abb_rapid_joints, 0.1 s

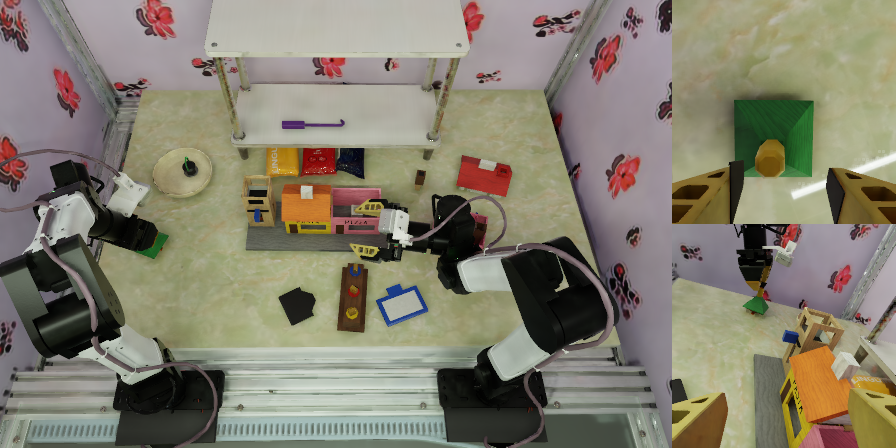R joints 21 90 24 56 -56 -29, 268 -54 163, 21 97 -9, 92 -17 36, 60. L joints 25 90 58 -44 17 45, 303 400 84, 32 -15 -93, -36 -93 2, 45. Camera -166 -4 952, 49 -1 -87, -1 -100 0
T_ROB_R: MoveAbsJ [21.3,89.9,24.3,56.0,-56.1,-29.2], vmax, fine, tool0;
T_ROB_R: g_MoveTo 60.4;
T_ROB_L: MoveAbsJ [24.7,90.2,57.6,-43.7,16.6,45.1], vmax, fine, tool0;
T_ROB_L: g_MoveTo 44.7;

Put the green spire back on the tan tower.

T_ROB_R: g_MoveTo 59.8;
T_ROB_L: MoveAbsJ [24.0,91.6,56.5,-39.1,16.2,44.4], vmax, fine, tool0;
T_ROB_L: g_MoveTo 44.9;
